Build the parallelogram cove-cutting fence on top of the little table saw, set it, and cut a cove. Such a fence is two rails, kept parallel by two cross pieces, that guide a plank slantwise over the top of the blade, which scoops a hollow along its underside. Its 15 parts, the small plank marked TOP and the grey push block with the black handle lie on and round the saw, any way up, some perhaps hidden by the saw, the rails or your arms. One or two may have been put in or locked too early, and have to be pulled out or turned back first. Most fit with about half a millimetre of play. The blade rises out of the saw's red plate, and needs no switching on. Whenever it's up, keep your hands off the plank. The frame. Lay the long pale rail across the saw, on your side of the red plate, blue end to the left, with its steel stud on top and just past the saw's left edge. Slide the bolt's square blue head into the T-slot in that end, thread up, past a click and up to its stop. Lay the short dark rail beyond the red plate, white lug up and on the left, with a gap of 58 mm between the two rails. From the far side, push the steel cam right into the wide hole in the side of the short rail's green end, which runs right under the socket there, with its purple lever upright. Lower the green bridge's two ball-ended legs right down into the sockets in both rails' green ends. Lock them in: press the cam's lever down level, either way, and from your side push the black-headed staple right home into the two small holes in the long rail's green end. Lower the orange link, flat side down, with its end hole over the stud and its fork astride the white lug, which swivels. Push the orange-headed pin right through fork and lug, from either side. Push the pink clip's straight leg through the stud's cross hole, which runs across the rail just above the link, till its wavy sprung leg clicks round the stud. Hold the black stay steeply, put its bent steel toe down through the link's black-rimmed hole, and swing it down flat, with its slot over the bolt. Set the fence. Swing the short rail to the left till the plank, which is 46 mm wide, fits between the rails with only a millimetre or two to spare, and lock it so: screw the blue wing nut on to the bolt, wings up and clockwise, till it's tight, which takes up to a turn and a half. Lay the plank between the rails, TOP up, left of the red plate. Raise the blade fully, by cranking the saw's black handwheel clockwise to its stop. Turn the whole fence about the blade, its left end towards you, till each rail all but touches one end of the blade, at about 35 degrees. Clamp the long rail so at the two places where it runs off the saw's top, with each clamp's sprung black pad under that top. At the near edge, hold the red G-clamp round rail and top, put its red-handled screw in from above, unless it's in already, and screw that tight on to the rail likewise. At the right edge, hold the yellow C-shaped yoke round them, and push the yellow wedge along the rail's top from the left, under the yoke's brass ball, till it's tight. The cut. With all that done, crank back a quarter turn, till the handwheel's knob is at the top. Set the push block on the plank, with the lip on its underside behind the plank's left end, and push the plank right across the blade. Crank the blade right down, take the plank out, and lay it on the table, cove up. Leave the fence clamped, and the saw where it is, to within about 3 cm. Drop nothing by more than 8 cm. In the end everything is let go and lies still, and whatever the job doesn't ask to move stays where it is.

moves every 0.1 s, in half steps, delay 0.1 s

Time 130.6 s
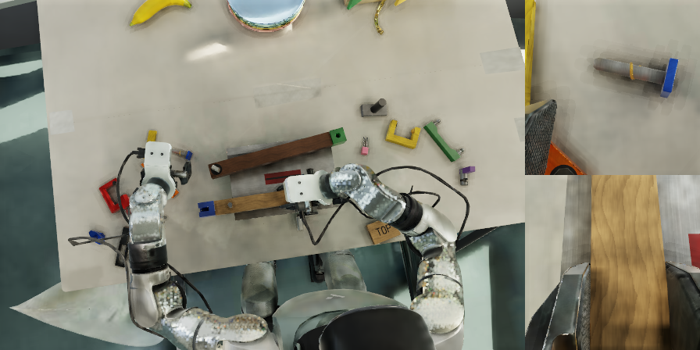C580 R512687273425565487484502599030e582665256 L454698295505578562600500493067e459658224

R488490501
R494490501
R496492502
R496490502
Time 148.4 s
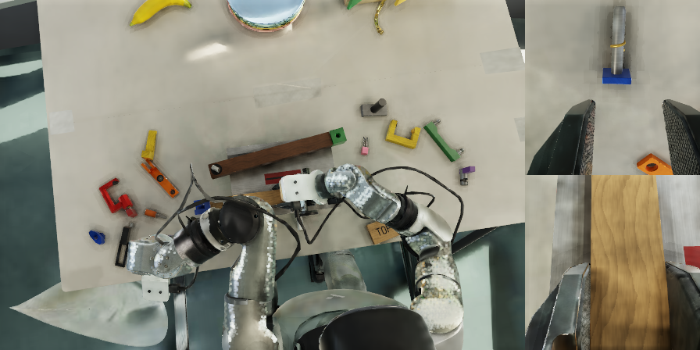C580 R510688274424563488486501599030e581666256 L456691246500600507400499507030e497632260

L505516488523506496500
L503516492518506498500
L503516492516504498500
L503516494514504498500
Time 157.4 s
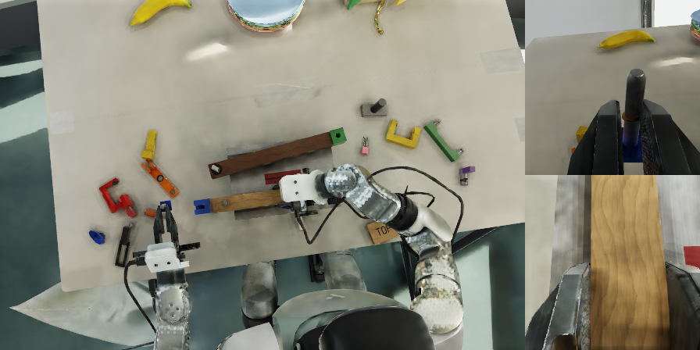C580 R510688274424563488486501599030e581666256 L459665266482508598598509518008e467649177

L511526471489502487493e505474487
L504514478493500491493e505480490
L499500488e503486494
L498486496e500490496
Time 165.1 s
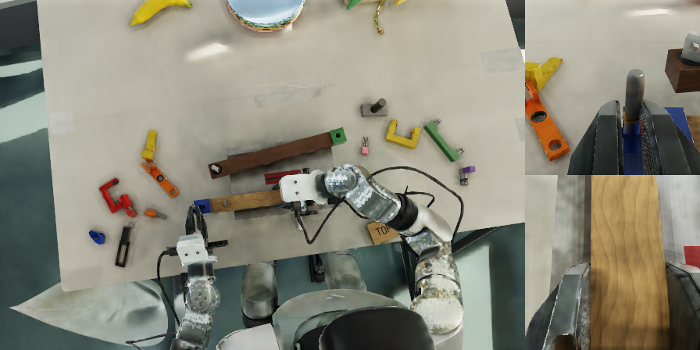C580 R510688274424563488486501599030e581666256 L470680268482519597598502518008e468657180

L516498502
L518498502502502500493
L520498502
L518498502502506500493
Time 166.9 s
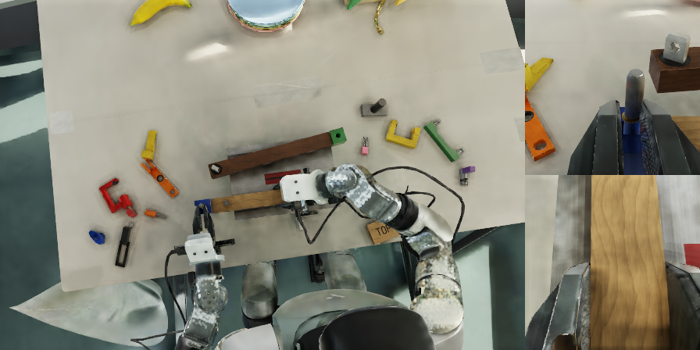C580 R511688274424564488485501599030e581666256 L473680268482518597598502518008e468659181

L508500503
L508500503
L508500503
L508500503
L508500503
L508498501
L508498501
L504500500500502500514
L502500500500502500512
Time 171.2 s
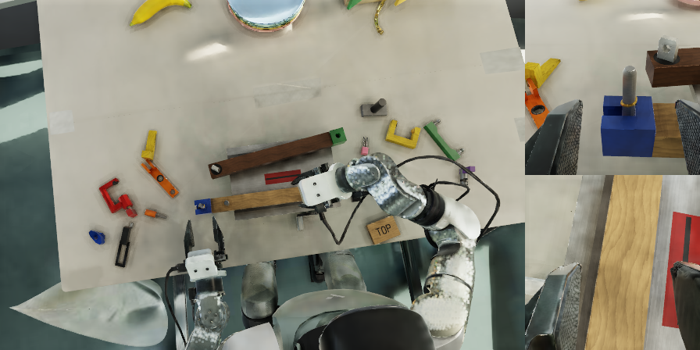C580 R521679275433573484466490594040e588656259 L475676262481518597598502519042e470652175

R534502498522466482500 L502500498
R534500498522466480500
R534500500522466480500
R534500500524466480500
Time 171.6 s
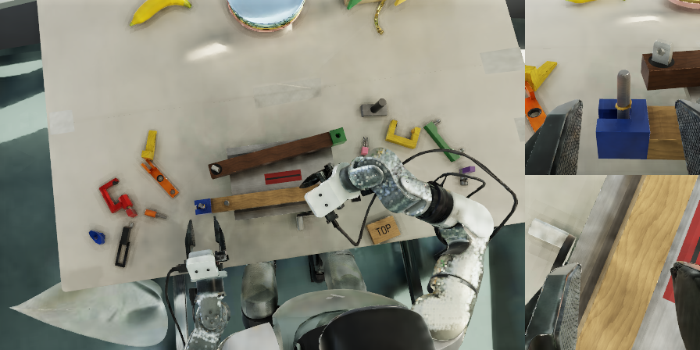C580 R527679274446582481445482582040e590651260 L475675261482517597598502518042e469651176

R534500500524466482500e516460502
R536500500524466482500e516456500
R535500496520464482500
R531502491518464482500
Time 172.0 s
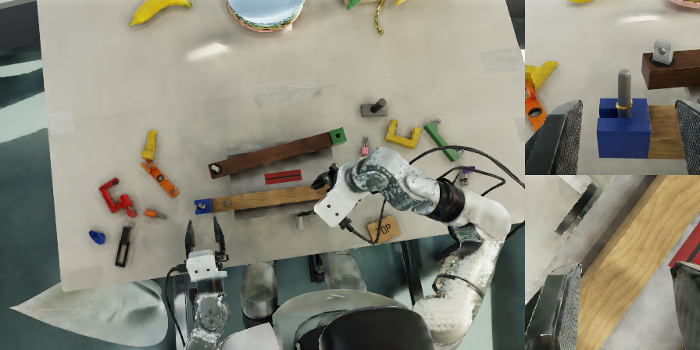C580 R533678274459590485427478564040e593644260 L475675261482517597598502518042e469651176

R532500497520466482500 Le489494509
R534498502524468482500e513462495 Le487492511
R536496502524468482500e513458493
R536498498522466480500
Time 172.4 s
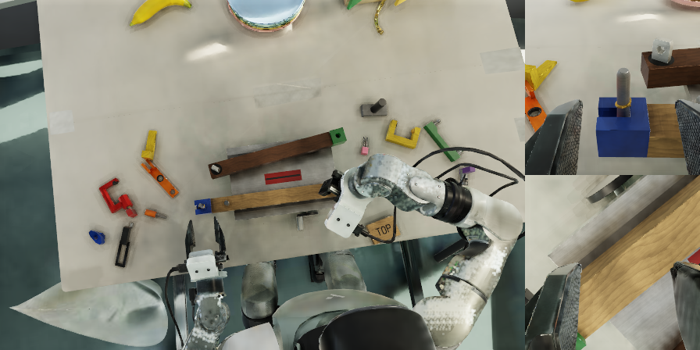C580 R538677273472596490412479543040e594640260 L475676261482518597598502517042e467650177

R533504493518466482500
R534500500522466480500
R536498502522468482500e511466489
R534496504524468482500e511462487
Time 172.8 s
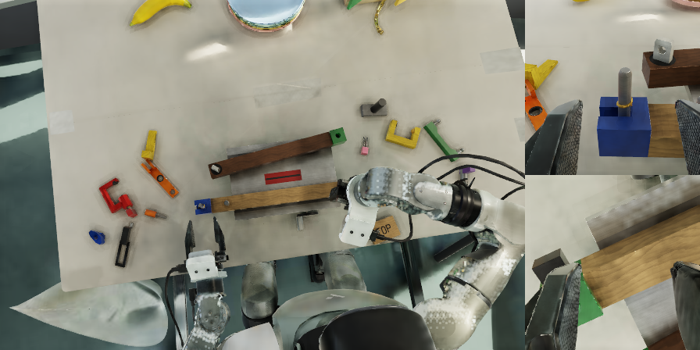C580 R543677273484599499403484520040e596635259 L475676261482518597598502518042e467650177

R532500499520470482500
R528506497514474485500
R524502501513480487500 Le489494509
R516500504509490493500e505478492 Le489494511
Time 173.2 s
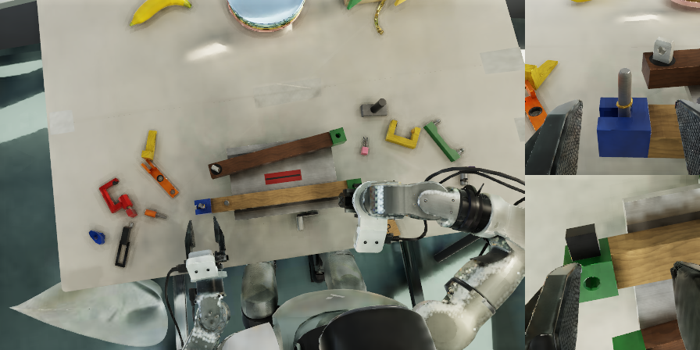C580 R548676272491599509400491499040e597630257 L475675261482518597598502518042e467650177

R516498504509490493500e503474492
R520502500507488491500
R522506498509486489500
R518502502509486491500
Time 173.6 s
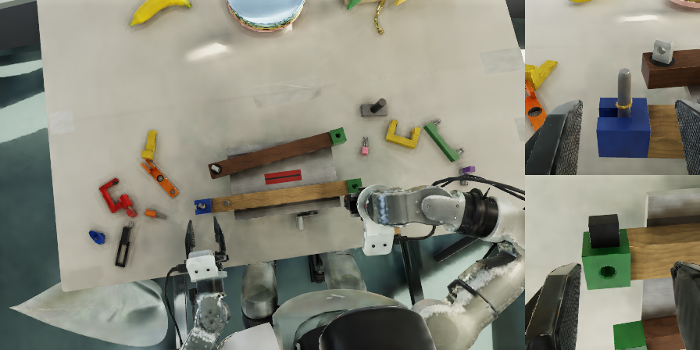C580 R550675272496599515401497489040e598627256 L475675261482517597598502518042e466649178

R512500503507494495500
R508502503
R506502503
R506502505
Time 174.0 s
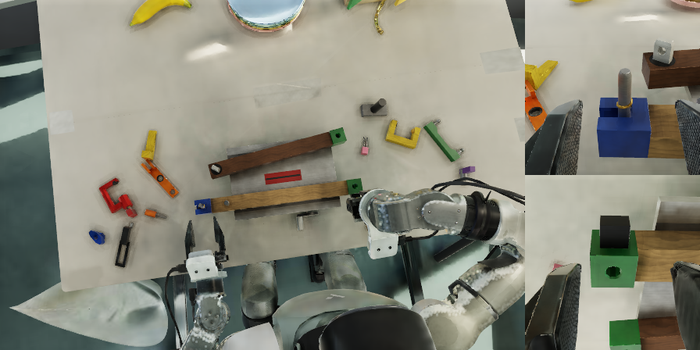C580 R552675272497598519402501482040e599626255 L475675261482518597598502518042e466649178

R506502505
R504502504
R504502504
hold
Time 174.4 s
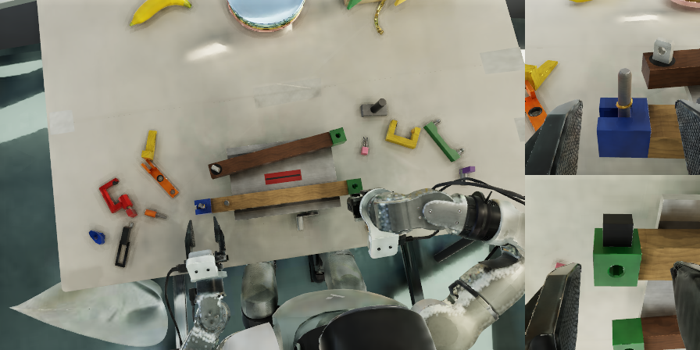C580 R552675272497598519401501484040e599626255 L475675261482518597598502518042e466649178

hold
Le482488518
Le463476540
Le456468556
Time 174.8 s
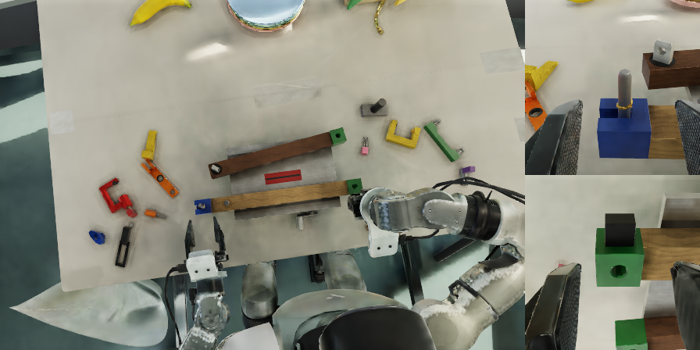C580 R552676272498598519401501484040e599626255 L475675262483517597598503517042e464648180

L498502498e461470562
L498502498e462468570
L496504496e465468579
L496502496e471468585
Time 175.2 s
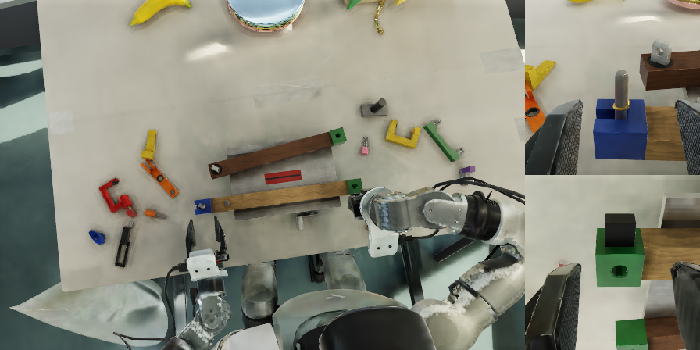C580 R552676272498598519401501485040e599626255 L476675262483517597598501518042e458643190

L492502495e477472584
L491504493496496504500
L485506490494496503500
L487500495497496506500
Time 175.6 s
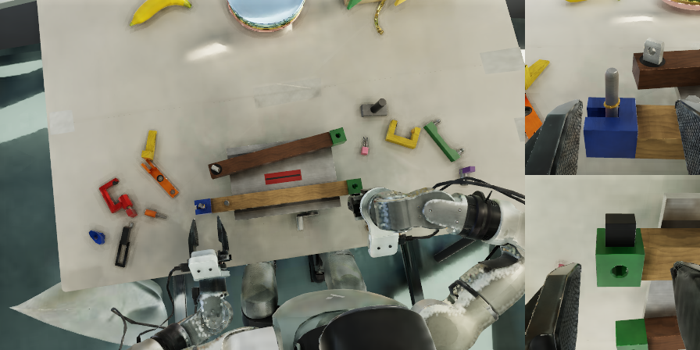C580 R552676272498598519401501485040e599626255 L477676261483518597599500517042e454641200

L491492505
L495492506
L498496504
hold
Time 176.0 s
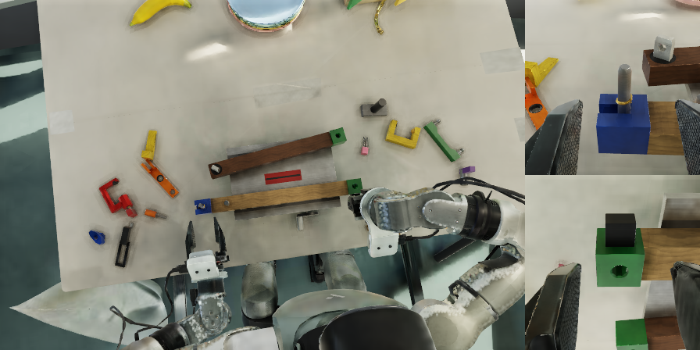C580 R552676272498598519401501485040e599626255 L475676261481518597598502519042e454640201

hold
hold
hold
hold
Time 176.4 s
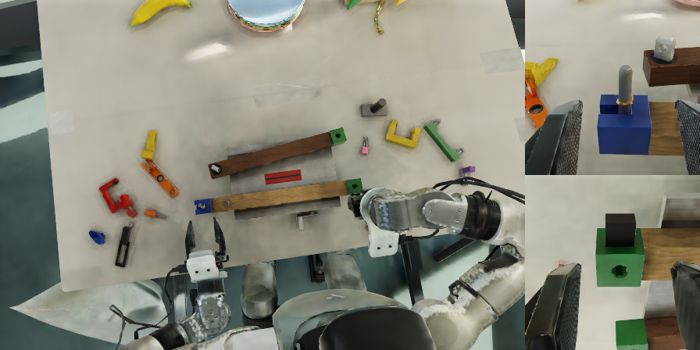C580 R552676272498598519401501485040e599626255 L475676261481518597598502519042e454639202

L521494512501514506500
L540490522502528514500
L553488530502538518500
L555490530502538518500
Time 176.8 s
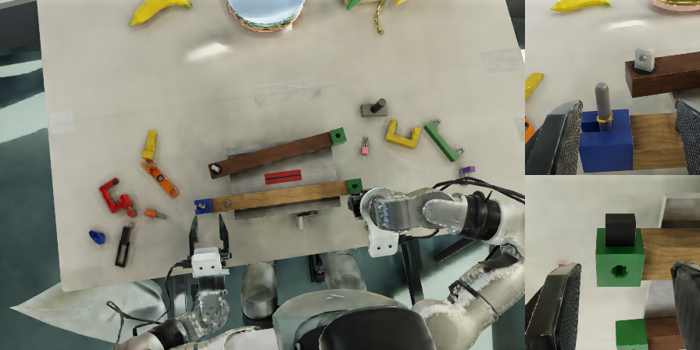C580 R552676272498598519401501485040e599626255 L479674264491515598599507508042e454639203

L553492530500536518500
L551492530500536520500
L549494529498538522500
L547498527498536522500
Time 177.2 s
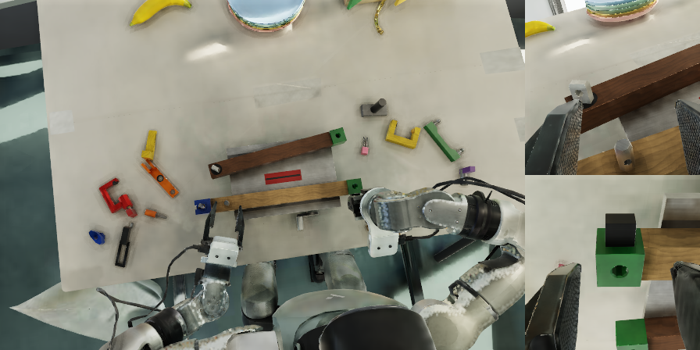C580 R552676272498598519401501485040e599626255 L489672269514514598597519484042e453637206

L544500525496536522500
L542500525494536521500
L540500524492534521500
L536502524492534521500
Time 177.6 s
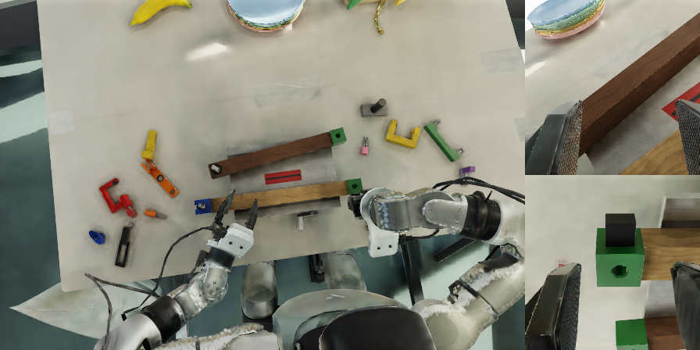C580 R552676272498598519401501485040e599626255 L497672273534520592587531461042e453635209

L532502520487532523500
L526502521487532525500
L522502518485530525500
L520500518484530522500
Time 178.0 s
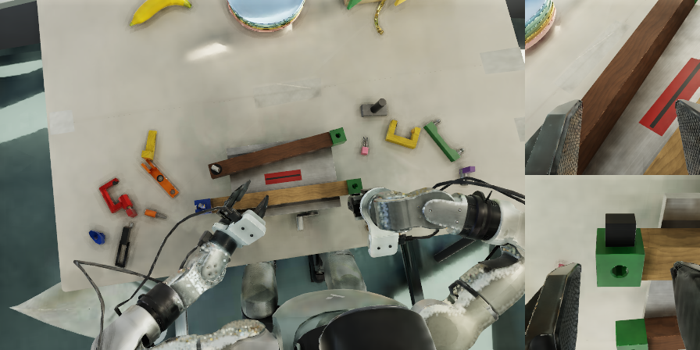C580 R552676272498598519401501485040e599626255 L503673276549532581571540442042e453633212

L514500516481528524500
L510500515479528524500
L505500513476526522500
L501500510474524521500
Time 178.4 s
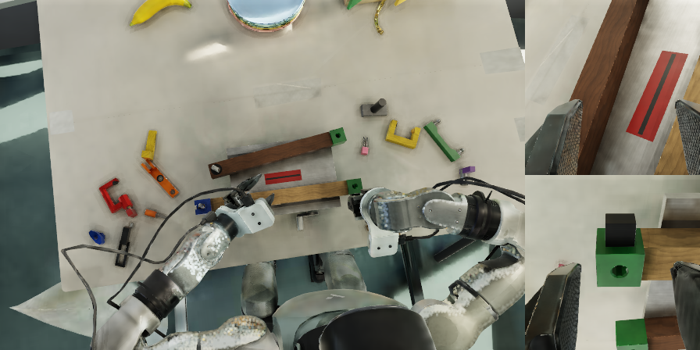C580 R552676272498598519401501485040e599626255 L507673278558548566551541425042e453633215

L497498508472522519500
L496496504470520519500
L492498499468518517500
L490500495466516516500
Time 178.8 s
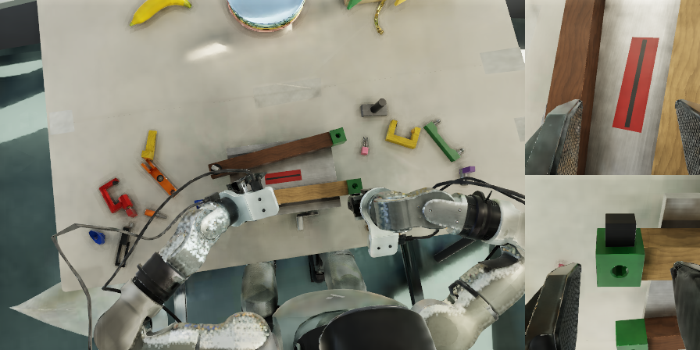C580 R552676272498598519401501485040e599626255 L508674278561565546533532411042e454635220

L489512491464516514500
L489516491468514513500
L491514493477508508500
L494508495483504504500
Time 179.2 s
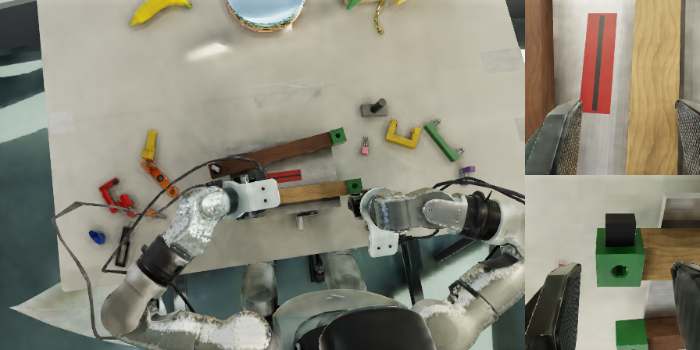C580 R552676272498598519401501485040e599626255 L507677274558578523520514403042e455637226

L496504498488504503500
L500502500490504501500
L500502502492504501500
L500502502492504501500
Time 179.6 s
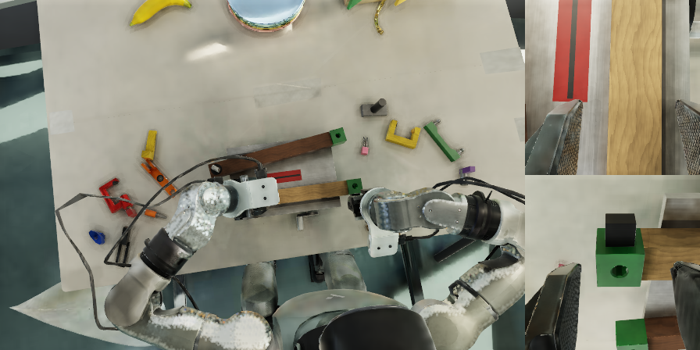C580 R552676272498598519401501485040e599626255 L506680272557581514517505402042e456638229

L500500502492504501500
L501494506
L503490508
L503486510
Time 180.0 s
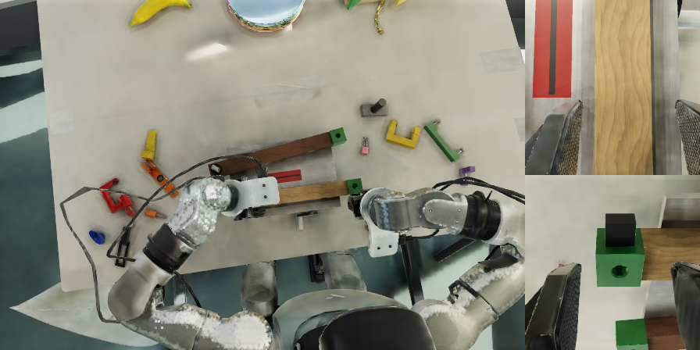C580 R552676272498598519401501485040e599626255 L505682271556583507514498401042e456639230

L503486510
L503486510504498496500
L505486511504498496500
L505486511
L503490508
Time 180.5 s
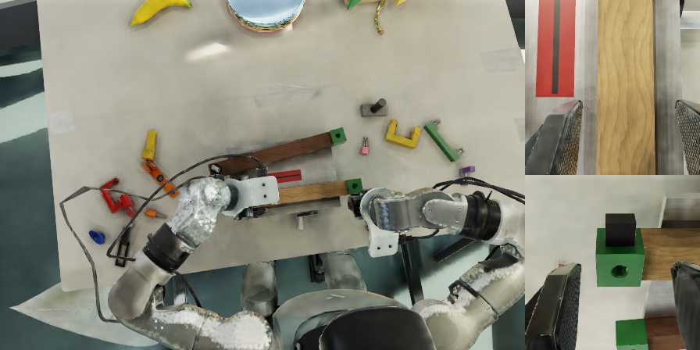C580 R552676272498598519401501485040e599626255 L505682272556583508515499401042e456639230

L502494502
L502496500
hold
hold
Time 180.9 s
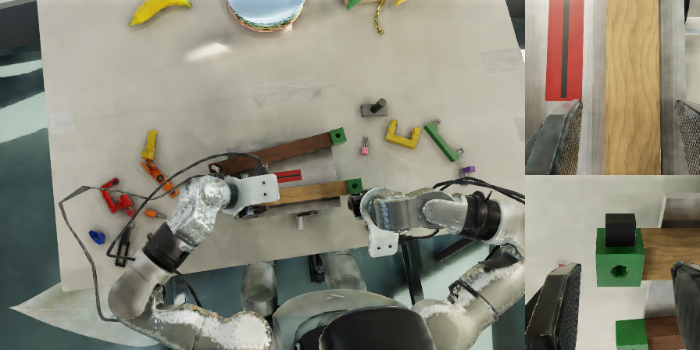C580 R552676272498598519401501485040e599626255 L506681272557582509515500401042e457639231

hold
L506512501
L512522501
L514532502
L512534499
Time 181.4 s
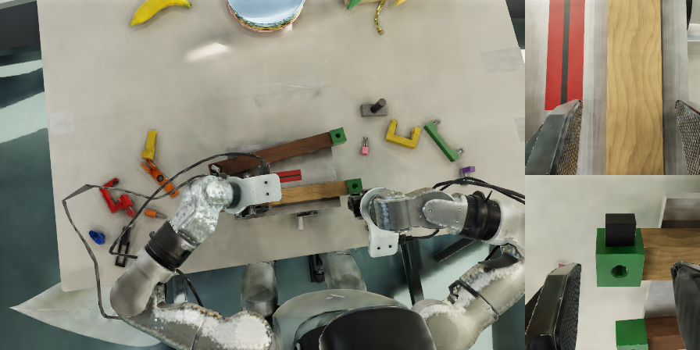C580 R552676272498598519401501485040e599626255 L508682273558581509515500401042e457640231

L506528501
L504524500
L504522498
L506520499
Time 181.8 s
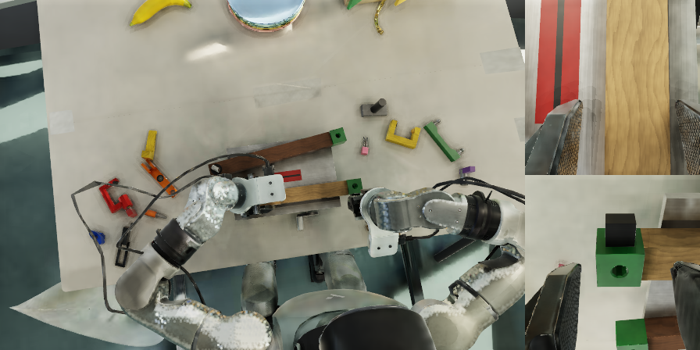C580 R552676272498598519401501485040e599626255 L509686273557581509516500401042e458642233

L506520499
L508522499
L506520499
L502514498
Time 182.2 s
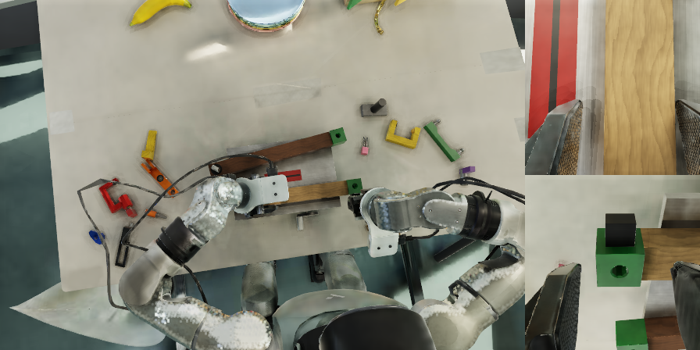C580 R552676272498598519401501485040e599626255 L511688273558581509516500401042e458643234

L498510498
L498508496
L498508496
L500504496
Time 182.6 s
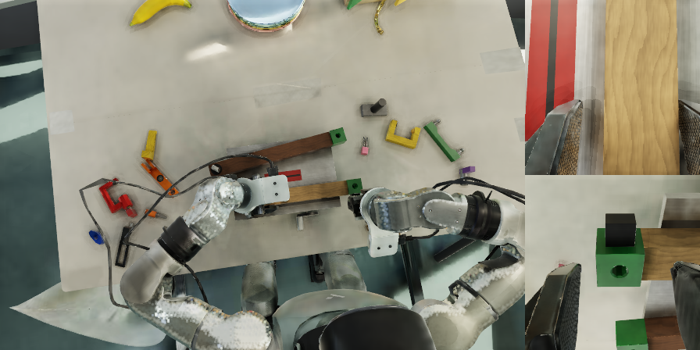C580 R552676272498598519401501485040e599626255 L511689273557582509516500401042e459644234

hold
hold
L500502500500500500460
L500502500500500500460
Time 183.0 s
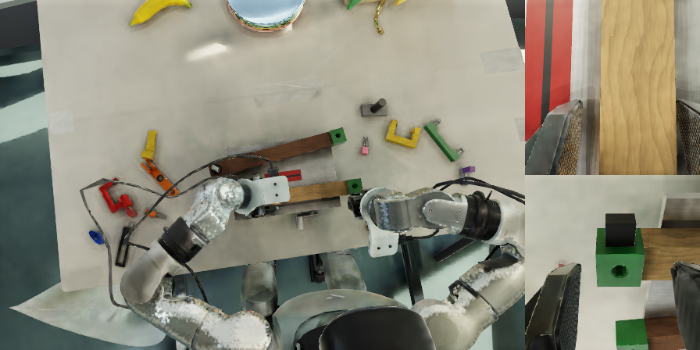C580 R552676272498598519401501485040e599626255 L511690273557582508516499401036e459644234

L500500500500500500470
L500500500500500500470
L500500500500500500470
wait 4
R500512502500500500495
R500526502502502500495
R499534506
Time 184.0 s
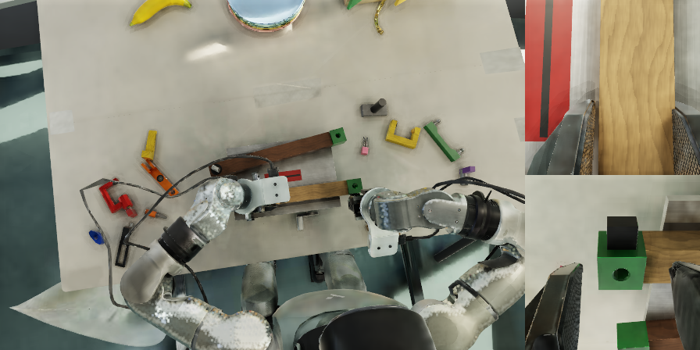C580 R553677272498598518401501485038e599627255 L511690273557582508516499401030e459644234

R499530506
R498522504
R500518504
R498516504504498500500e496496502
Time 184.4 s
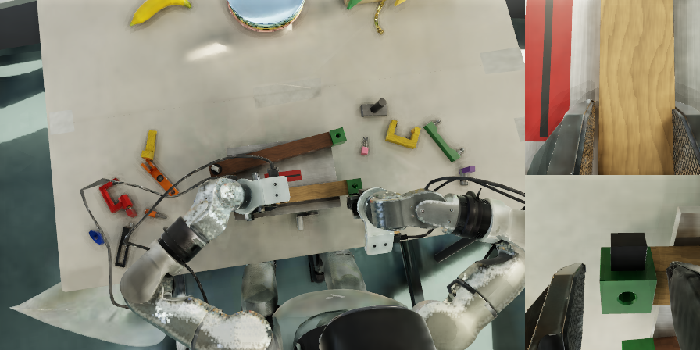C580 R553682273498598519401501486036e599629256 L511690273557582508516499401030e459644234

R498516504e496494502
R498516504
R498518502
R498514504
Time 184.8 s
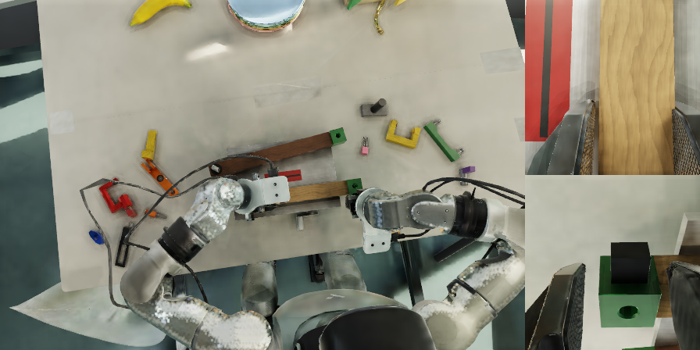C580 R553685273498598520401501486036e598629256 L511690273557582508516499401030e459644234

R498508502
R500502502
hold
hold
